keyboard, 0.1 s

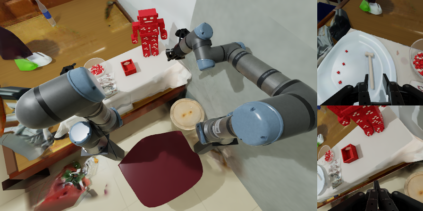R 60 750 656, -44 86 26, 90 44 8, 0. L -542 898 568, -47 81 34, 58 0 81, 33. Camera 1007, 0 91 42, 100 0 0

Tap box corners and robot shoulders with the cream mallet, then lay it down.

R> a4 f3 w2 L> f5 q1 x1
